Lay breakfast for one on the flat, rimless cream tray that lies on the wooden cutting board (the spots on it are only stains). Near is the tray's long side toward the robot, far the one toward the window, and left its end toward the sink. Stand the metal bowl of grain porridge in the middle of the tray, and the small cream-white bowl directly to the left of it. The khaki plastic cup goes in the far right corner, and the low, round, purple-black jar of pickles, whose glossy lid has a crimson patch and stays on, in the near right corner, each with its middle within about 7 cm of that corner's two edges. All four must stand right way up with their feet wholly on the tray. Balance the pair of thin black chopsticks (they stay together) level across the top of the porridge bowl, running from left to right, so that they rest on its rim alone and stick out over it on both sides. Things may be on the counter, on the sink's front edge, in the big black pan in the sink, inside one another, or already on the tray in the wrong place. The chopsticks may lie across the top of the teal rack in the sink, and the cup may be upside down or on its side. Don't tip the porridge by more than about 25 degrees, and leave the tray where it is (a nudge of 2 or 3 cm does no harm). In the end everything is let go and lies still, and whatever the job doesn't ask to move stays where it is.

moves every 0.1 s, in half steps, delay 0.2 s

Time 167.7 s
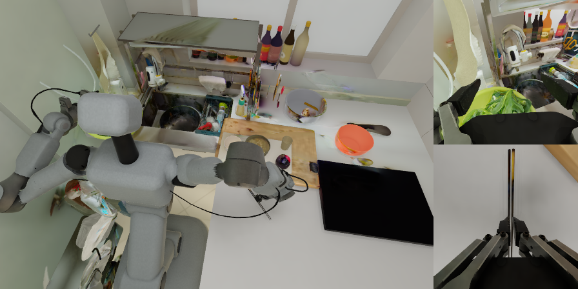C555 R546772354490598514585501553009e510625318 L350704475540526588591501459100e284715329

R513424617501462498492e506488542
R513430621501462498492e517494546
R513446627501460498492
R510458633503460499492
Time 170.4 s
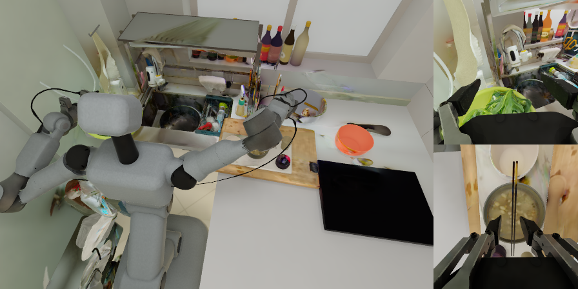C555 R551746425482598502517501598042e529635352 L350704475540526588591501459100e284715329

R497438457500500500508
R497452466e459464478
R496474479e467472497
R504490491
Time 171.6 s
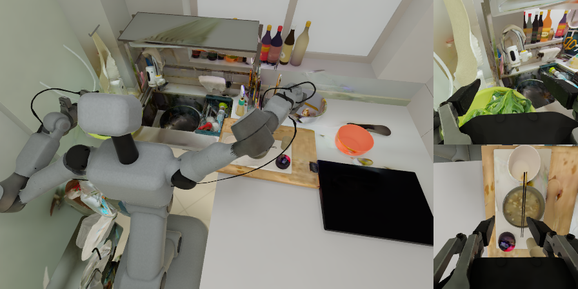C555 R551728415482598503518500598060e520626343 L350704475540526588591501459100e284715329

hold
hold
hold
hold
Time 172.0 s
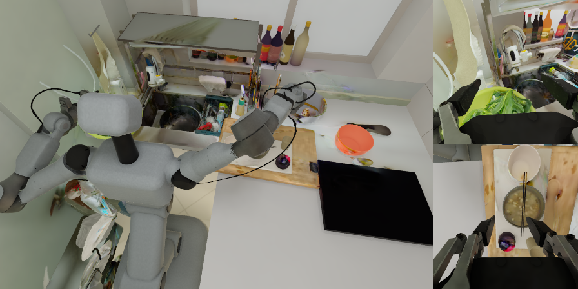C555 R551728415482598503518500598060e520626343 L350704475540526588591501459100e284715329

hold
hold
hold
hold
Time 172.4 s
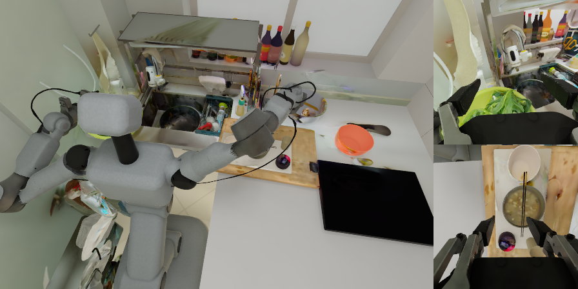C555 R551728415483598503518500598060e520626343 L350704475540526588591501459100e284715329

done
